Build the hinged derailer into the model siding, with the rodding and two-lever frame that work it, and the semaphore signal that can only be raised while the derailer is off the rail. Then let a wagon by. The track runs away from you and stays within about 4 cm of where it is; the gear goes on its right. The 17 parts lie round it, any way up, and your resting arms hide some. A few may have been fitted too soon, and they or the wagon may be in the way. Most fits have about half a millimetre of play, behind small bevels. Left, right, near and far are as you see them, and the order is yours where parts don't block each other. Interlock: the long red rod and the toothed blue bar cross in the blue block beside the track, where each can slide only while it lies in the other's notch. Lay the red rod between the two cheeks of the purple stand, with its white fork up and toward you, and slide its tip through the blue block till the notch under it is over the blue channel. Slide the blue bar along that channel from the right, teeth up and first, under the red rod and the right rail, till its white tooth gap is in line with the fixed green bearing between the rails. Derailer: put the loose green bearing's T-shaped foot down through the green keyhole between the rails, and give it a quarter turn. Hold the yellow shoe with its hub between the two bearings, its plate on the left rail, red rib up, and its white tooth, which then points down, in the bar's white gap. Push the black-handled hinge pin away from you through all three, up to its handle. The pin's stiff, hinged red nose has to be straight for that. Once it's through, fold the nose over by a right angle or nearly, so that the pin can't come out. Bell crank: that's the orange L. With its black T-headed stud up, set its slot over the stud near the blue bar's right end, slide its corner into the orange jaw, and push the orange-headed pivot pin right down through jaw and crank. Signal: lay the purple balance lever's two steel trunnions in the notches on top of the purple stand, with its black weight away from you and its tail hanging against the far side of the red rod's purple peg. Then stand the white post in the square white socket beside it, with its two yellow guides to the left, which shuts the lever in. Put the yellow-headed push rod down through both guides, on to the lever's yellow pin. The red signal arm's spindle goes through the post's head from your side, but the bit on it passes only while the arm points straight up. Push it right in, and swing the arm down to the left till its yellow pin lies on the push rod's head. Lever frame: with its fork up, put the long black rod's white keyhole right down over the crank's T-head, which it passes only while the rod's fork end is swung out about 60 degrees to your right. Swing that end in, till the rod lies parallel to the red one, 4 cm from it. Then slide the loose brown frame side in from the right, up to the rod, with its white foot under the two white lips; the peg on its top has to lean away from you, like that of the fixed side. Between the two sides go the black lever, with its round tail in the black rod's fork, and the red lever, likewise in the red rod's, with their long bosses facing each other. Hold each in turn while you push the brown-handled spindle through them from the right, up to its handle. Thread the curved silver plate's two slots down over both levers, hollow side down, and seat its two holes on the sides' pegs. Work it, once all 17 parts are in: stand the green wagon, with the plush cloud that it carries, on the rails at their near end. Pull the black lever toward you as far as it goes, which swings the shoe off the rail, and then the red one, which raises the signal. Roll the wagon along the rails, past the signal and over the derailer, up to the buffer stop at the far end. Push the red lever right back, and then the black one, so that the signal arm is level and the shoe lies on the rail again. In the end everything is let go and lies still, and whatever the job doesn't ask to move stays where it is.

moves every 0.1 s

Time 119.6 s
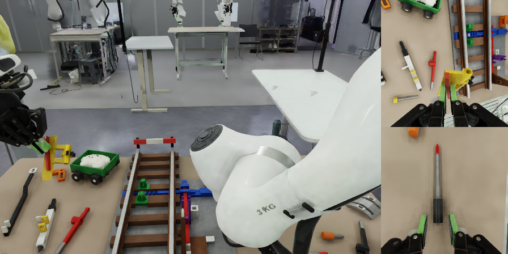C526 R543634360545589506515499401032e581506284 L413581389540590520591459499005e347515263

R502506500
R503506501
R504508501
R502505501
